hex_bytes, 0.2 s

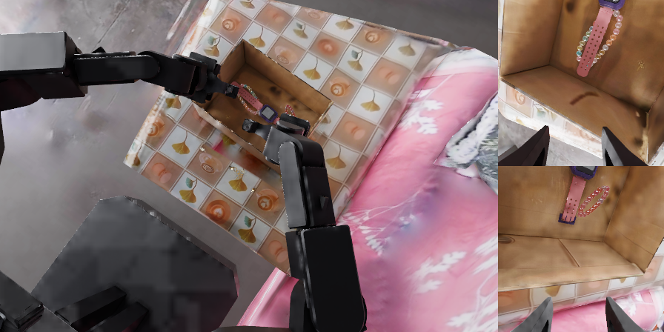R 105 765 225, 27 89 37, 30 -44 85, 39. L -94 762 369, 32 88 35, -32 45 -83, 39. Camera 947, -1 98 19, 100 1 0

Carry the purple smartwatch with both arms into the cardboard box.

done
